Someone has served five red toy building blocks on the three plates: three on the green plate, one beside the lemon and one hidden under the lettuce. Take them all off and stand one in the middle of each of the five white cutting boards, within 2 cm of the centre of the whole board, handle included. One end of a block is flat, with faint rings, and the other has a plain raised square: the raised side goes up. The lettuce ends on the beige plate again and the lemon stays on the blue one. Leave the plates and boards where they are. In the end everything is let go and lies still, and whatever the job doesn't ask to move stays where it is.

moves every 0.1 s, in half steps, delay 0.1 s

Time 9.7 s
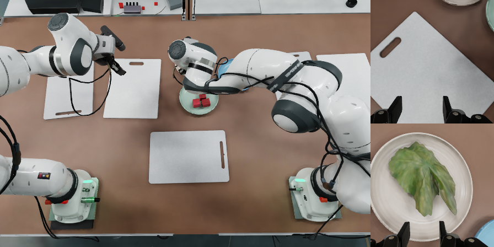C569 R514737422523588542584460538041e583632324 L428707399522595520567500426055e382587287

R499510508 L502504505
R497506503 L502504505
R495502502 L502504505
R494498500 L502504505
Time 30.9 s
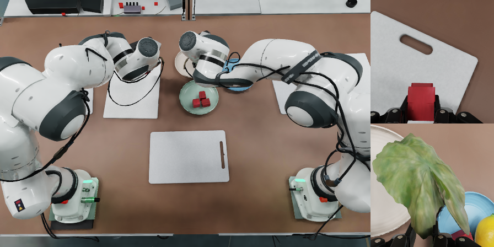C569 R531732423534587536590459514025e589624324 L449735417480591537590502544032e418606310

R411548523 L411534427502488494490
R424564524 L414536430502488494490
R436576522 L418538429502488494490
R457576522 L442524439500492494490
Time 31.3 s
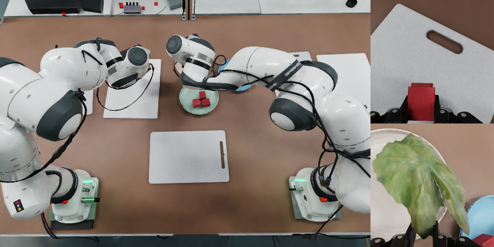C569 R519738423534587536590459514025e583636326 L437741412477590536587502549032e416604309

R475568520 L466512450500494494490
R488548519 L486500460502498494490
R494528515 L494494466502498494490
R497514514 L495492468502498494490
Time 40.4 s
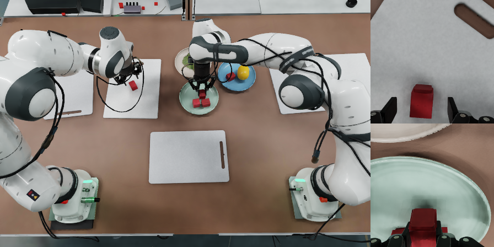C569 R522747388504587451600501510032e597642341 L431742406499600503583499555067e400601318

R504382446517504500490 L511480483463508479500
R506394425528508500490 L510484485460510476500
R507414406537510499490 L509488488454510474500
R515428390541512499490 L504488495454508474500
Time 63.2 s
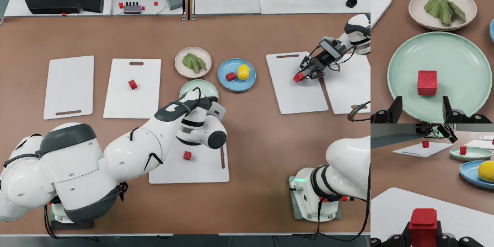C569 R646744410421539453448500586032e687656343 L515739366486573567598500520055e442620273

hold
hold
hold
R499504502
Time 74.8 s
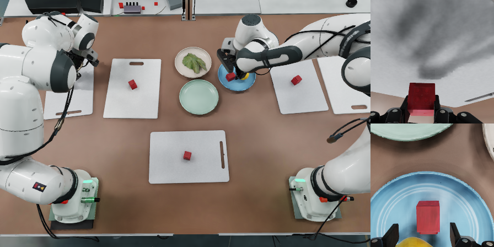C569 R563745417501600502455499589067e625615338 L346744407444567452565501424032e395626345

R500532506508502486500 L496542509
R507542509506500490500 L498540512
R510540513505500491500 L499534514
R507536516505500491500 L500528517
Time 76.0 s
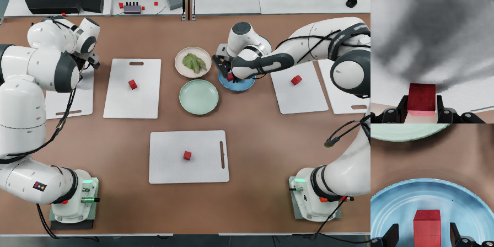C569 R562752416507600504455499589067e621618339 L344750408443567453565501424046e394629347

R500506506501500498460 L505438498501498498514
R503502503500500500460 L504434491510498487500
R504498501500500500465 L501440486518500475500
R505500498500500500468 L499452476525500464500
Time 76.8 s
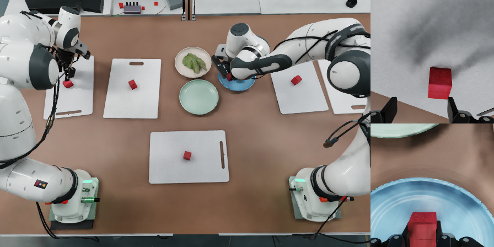C569 R561753418508599506455498589032e620619339 L342742413457584467567505426067e386615339

R510414491 L521484452518504464500
R519398484 L525488458517504468500
R525386480 L524492466519506467500
R522404476493500502490 L521492467515506473500
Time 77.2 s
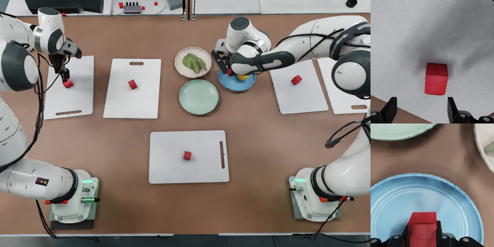C569 R561744420509599508456497590032e621616337 L341740410470593477567503426067e380607331

R536410469493502502490 L518490466518504470500
R549416463492502503490 L516488465521504467500
R552428460490502503490 L517488468521504467500
R567430460490502503490 L513484462526506465500
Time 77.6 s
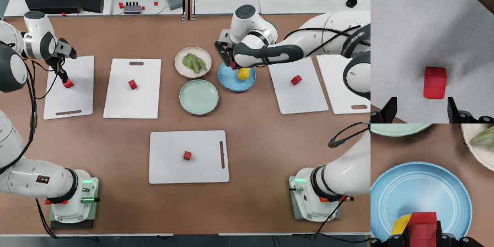C569 R565732422510599509458496590032e624610333 L341741410481597486567502426067e376603327

R579434458492504503490 L513482462530506460500
R588440457492504503490 L513482460534506457500
R595444455492504503490 L510480459536506456500
R600452453492504503490 L508480458536504458500
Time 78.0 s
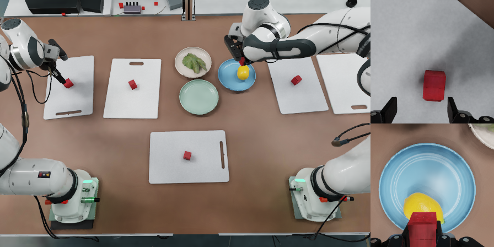C569 R575724422510599508460497592032e628605328 L340741409500600501568501426067e370600322

R600458453494504504490 L509478461538504459500
R600466453494504504490 L510478463537504461500
R597472454494504504490 L509478465537506461500
R597478456496504505490 L509480467536506463500
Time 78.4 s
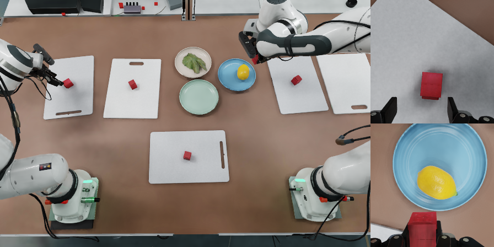C569 R590720420511599506464499593032e632600322 L339740407522596520568499427067e363598317

R595482460498506506490 L510480468537506461500
R594486462498506506490 L514478469537506461500
R596486462500506506490 L513478473538506459500
R595488464500504506490 L519502479530504467500
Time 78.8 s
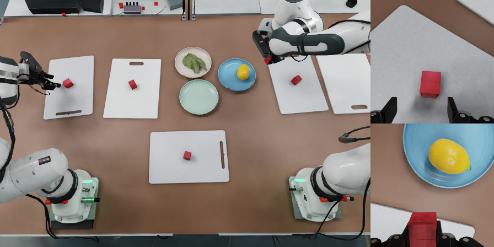C569 R604719418511599504467500594032e636597318 L337739404540584536568499426067e357598315

R595488464500504506490 L524526488525504475500
R595488464500506506490 L526532493514504486500
R595486464500506506490 L530526499509504493500
R593486465500506506490 L525510503506504496500
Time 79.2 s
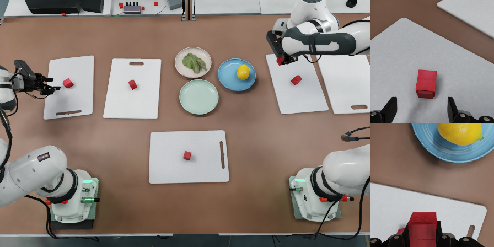C569 R619719417511599504470500596032e639595314 L337742402549575544568499426067e352600315

R592486467500506506490 L519496505507504498500
R590486466500506506490 L514490503507504498500
R590488468502504507490 L513490501505502498500
R590488468502504507490 L511492498
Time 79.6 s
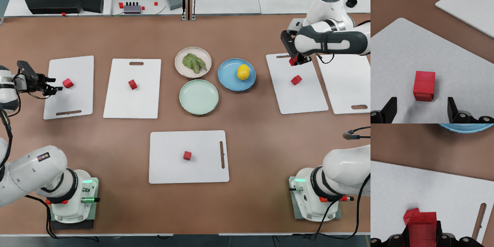C569 R634719416512599503474500597032e642594312 L338743403550574544567499426067e351601316

R588488468502506507490 L510494495
R588488468502506507490 L507496494
R588486468502506507490 L505496493
R585486469502506507490 L505498493
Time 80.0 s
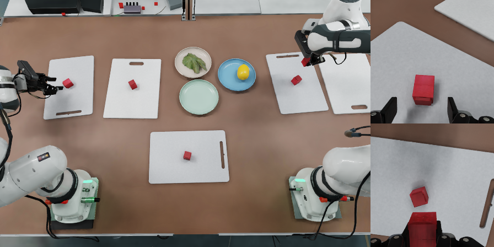C569 R648720415512599502477500597032e645594311 L339742403551573545566500425067e351601316

R585486469502506507490 L503498493
R584486471502506505490 L503498493
R584488472502504505490 L502496494
R583488474502504507490 L501494496
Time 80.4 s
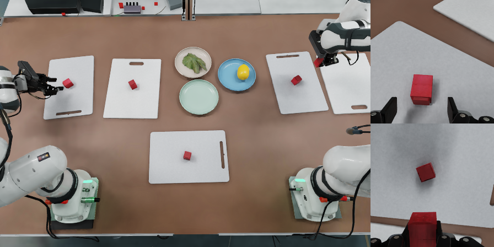C569 R663720414512599501481501598032e648594310 L340743403552573545566499425067e351601316

R582488476502504507490 L501494498
R583488479503506508490 L498496499
R584488483503506508490
R582494487503506508490
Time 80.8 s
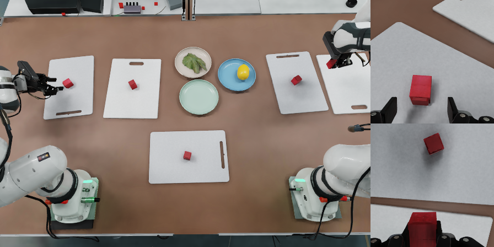C569 R678719411512599501485501599032e651594309 L340742402551573545566499425067e352600316

R581498491503506508490
R579512494503506508490
R578524498503506510490
R577540502503504510490
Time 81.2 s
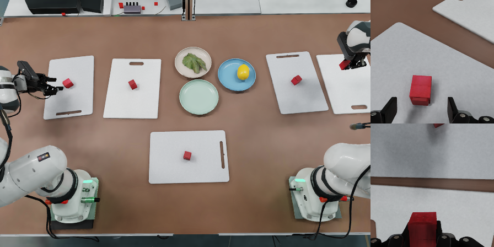C569 R692719409513599501489501599032e654594309 L340742402551573545566500425067e352600316

R576550504503504510490
R571560506503504510490
R567566505502506507490
R562570505502506507490e538536545
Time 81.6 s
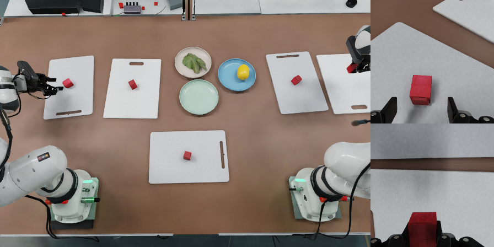C569 R703726408512599501492500600032e659597313 L340742402551573545567500425067e352600316

R560574506502504505490
R540554507
R533548509
R527542508502500505490
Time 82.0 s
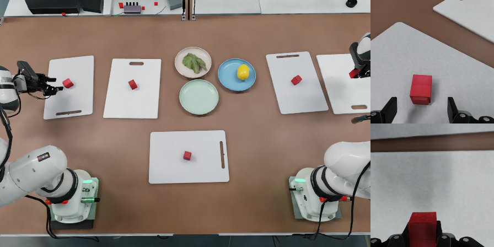C569 R712736407511599500496500600032e665602318 L340742402551573545567500425067e352600316

R527536508503502503490
R521528506
R519526505
R517522505
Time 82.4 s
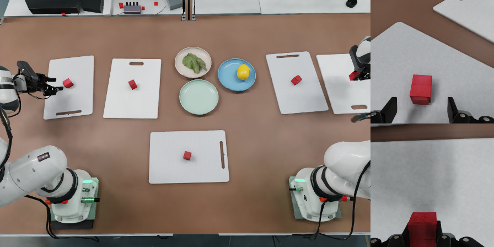C569 R716741408511599500497500600032e667605322 L340742402551573545567500425067e352600316

R517520505
R517518505
R516518502501500503490
R516516502
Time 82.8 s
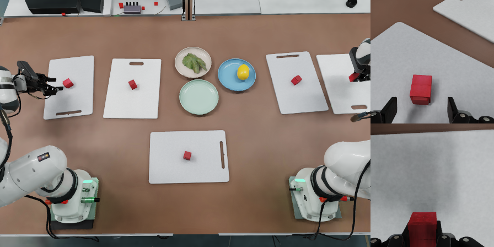C569 R718744408511599500498500600032e669607323 L340742402551573545567500425067e352600316

R516516502
R514514503
R509510504
R507506503
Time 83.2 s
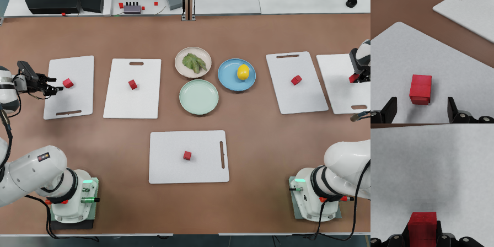C569 R720747408510599499499501600032e670609324 L340742402551573545566499425067e352600316

R506502502
R506498502
R504498501
hold
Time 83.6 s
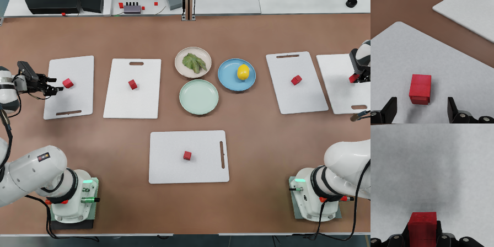C569 R721747408511599500498500600032e670609325 L340742402551573545566499425067e352600316

hold
hold
R496500500
hold
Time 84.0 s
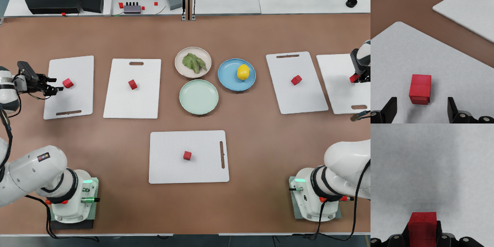C569 R721747408510600500498500600032e671609325 L340742402551573545566499425067e352600316

hold
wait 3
R497510501 L494506504500508500500
R499522504 L490510509500514500500
R499532504 L493510508500514500500
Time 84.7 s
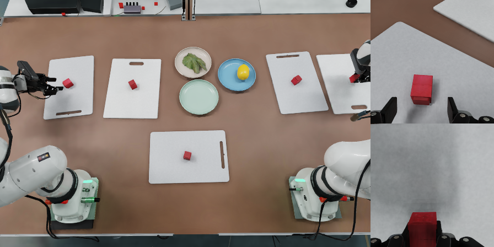C569 R721747408509600501498500600032e671610325 L339742403551573545566500425067e351601316

R500540504 L496510505498514499500
R500536504 L517524511499510497500
R504528506 L536538518499508497500
R505516504 L543540521499508497500
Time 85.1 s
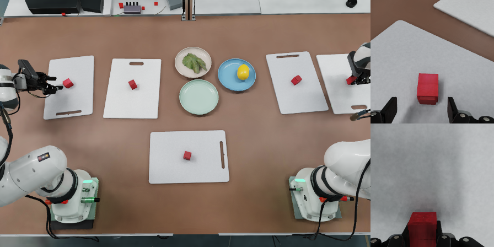C569 R720752408509600501498499600032e672611327 L339744405553573543564500423067e350603319

R507510505 L542538525
R507510505 L528528522
R507512505 L516518519
R507512505 L508508512
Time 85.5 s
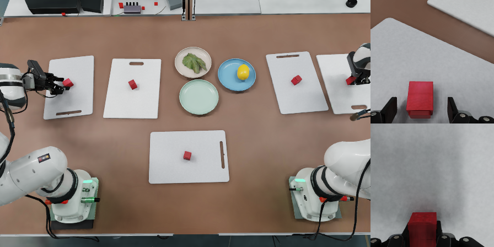C569 R720752408509600501498499600032e672612327 L344750407555573540561497421067e350606323

R507512505 L503502508
R507512505500502500535 L503498508
R507512505500502500535 L504498506
R507482505500502500535 L504498506
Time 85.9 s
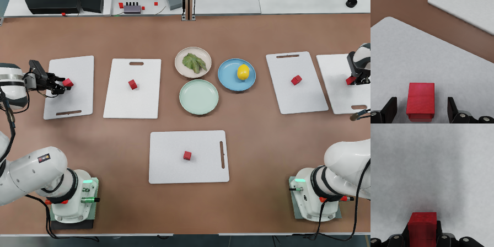C569 R720753408509600501498499600036e672612327 L345751408555573540562497421067e350607324

R507452505500502500528 L504498506
R506444502500500500515 L503498503
R501438496499500514500 L502500501504500501460
R496436488497500529500 L499500497502500501460
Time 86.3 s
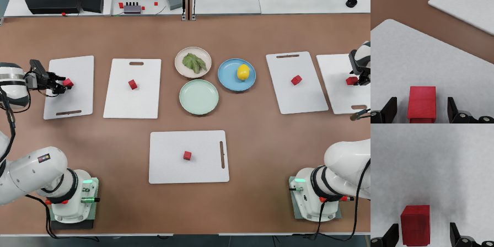C569 R722751411509600502498498600067e673612327 L345751409554573541561499421067e350607325

R500442483497498542500 L500500496502500501460
R509446482496498548500 L500500496500500500460
R514458486496498550500 L501500496500500500466
R516472493497498552500 L502500494500500500468
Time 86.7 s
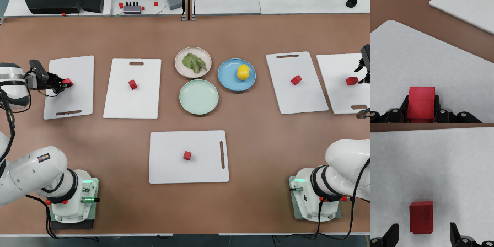C569 R723744409489599501499499600067e678613323 L345751409554573542561500421032e349607324

R514486503497498552500 L504480495500500500468
R514496508499498553500 L504458495500500500468
R515496510498498555500 L504444495493498506490
R517494511498498555500 L505430493489498513490
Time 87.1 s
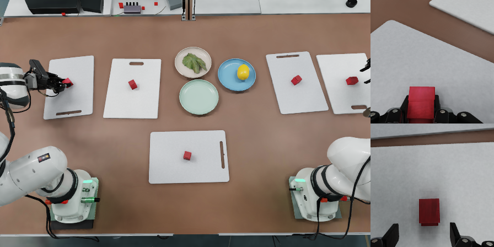C569 R725741407464593500499499600067e687620322 L345750410554573542561500421032e350606324

R521490512500498556500 L506440490478496524490
R523488513500500556500 L510454485470494533490
R516500513499500542500 L515470484467494534490
R508512514500500528500 L514480486471494530490
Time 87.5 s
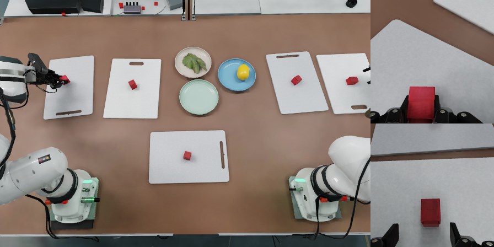C569 R728741407441581500499499600067e697635324 L344744410545582537563501422032e355602321

R498520512500498517500 L508486486477494525490
R487514510498498510500 L496488483481494521490
R487500506497498507500 L491488484485496516490
R490488503496498505500 L491488484479494522490
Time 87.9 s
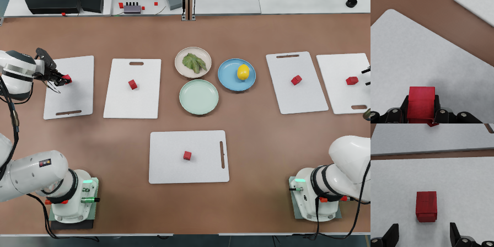C569 R729746408434575501500498600067e702647325 L347744410533590529565501424032e361600320

R492482499 L491486484471492530490
R492480499 L496486488467490536490
R490482498 L500482494465490540490
R490484498 L501482496466490543490
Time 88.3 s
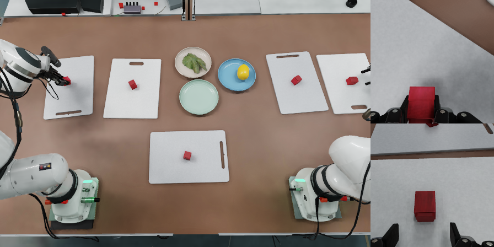C569 R729746408433574501499498600067e702649326 L345745408520597516566499425032e365600321

R492488499 L496484499466490543490
R494492500 L492486499462488541490
R496496499 L485488501462488541490
L476494506460488542490
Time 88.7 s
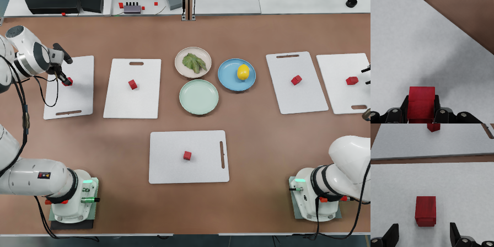C569 R728744408432573500498499600067e702649326 L348744407502600500569499427032e373600323

L472498511461488545490
R501502496 L470500512460490547490
R501502496 L468500516460490549490
R501502496 L468496516459490551490
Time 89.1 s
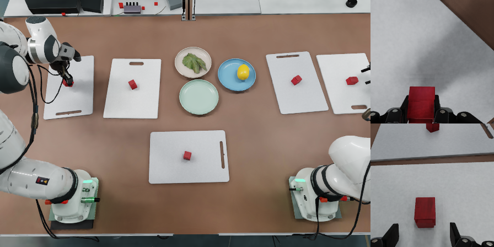C569 R728744409432573500499500600067e702649326 L349745405486597480572496431032e379605328

R501502496 L465494519458490552490
R501502496 L464490520460492553490
L463488522460492553490
L463486522462494554490
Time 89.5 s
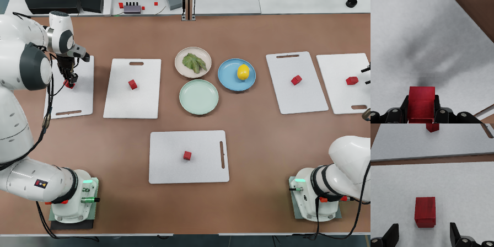C569 R728744408432573499499500600067e702649326 L349746404472587459575493434032e386614338

L463482524462494554490
L464480527474496544490
L465478529486498535490
L466474527495500528490
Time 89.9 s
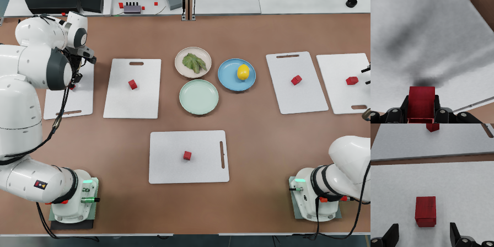C569 R728744408432573499499500600067e702649326 L349749404462573444577492437032e391627346

L467464519499500523490
L470458516500500522490
L473458515501500520490
L480466512502500518490
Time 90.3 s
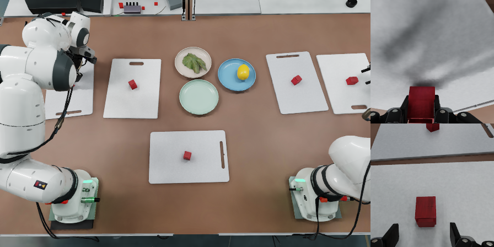C569 R728744408432573499499500600067e702649326 L347748406458571443578495437032e391631348

L491480507502500511490
L497494501500502506490
hold
L497506497
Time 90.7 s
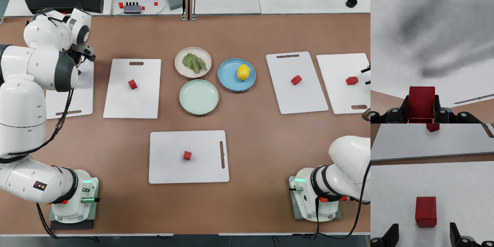C569 R728744408432573499499500600067e702649326 L345744407454568443578501437032e393631348

L495506496
L497506497
L498504499
hold
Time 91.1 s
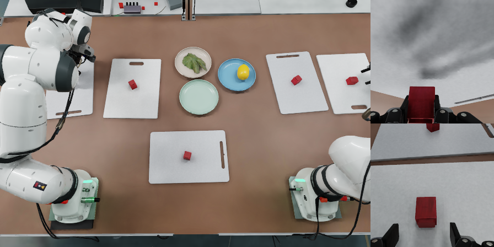C569 R728744408432573499499500600067e702649326 L345745407453567443578501437032e393631348

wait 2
R490508498 L501510503
R477516498 L500520504
R465526497503500499500 L502532507
R457530496 L503542510
R455526495 L504542512
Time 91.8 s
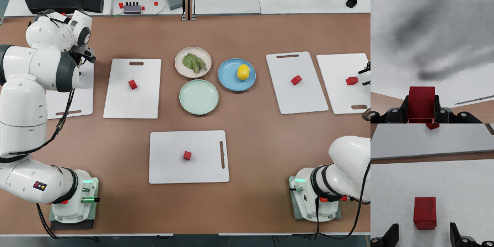C569 R726748408433574499499500600067e701648326 L344746406453567443578501437032e393632348

R457520496 L506536513
R466508500 L508526514
R474502501 L508518512503498497490
R481494504 L508514512504498495490
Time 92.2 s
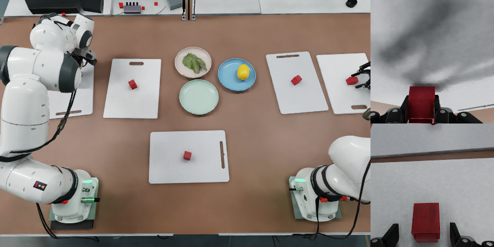C569 R720753407433574498498501600067e700645326 L344750406452566443577500436032e393635350

R488492504 L508512512504498495490
R491490507 L509512510504498495490
R493490508506502502500 L511512511504498495490
R493490508506502502500 L511512511504498495535
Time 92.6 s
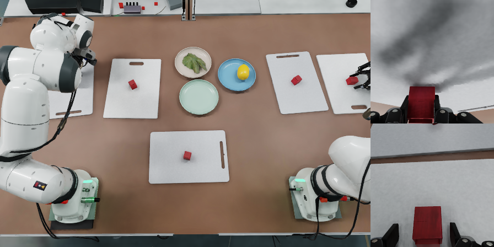C569 R719753407433574498498501600067e700644326 L343750407452566443577501436032e393635350

R493492508505502504500 L512512509504498495535
R493490508505502504460 L510486508503496497535
R493492506503504503460 L507460505503496497528
R496494505503504503460 L506430502503496499514
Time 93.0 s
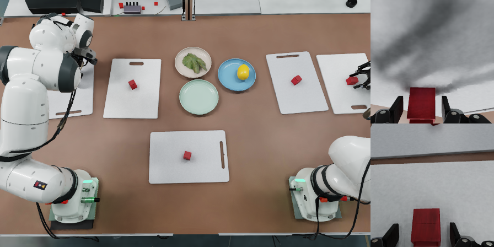C569 R719753407433574498498500600059e700643326 L344750408453568444577501436059e392635350

R497498501501502503460 L507404494
R500498500501502503465 L504408489
R500500500502500501468 L501404486
R500502500500500500468 L496408481
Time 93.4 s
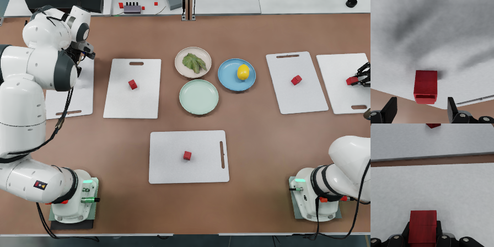C569 R718752408432574500499499600032e700642325 L345742410454569444578501438067e391631348

R499482502500500500468 L495430479496502500500
R499466502 L493452478493504502500
R499460502 L494472476493504502500
R499456497498502495490 L494482476493506502500
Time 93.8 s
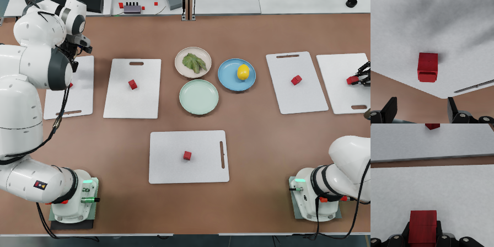C569 R718751408433574501499498600032e700641325 L345734411455570445579502439067e391627346

R498458495497502490490 L494486476493506502500
R495464492496504488490 L493484478493506502500
R496472494496504488490 L497484480494504500500
R496484494495508474490 L499484485
